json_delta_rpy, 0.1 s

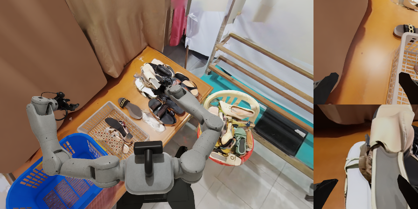R 647 -47 187, 63 55 -55, 65 -76 -3, 81. L 467 511 300, 51 -28 -81, -48 -88 -1, 82. Camera -119 -45 1349, 46 0 -89, -4 -100 -2

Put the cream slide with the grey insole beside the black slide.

{"right": {"position": {"x": 2.3, "y": -4.4, "z": -0.1}, "rotation": {"roll": 0.5, "pitch": 0.1, "yaw": -0.2}, "grip": 1.00}}
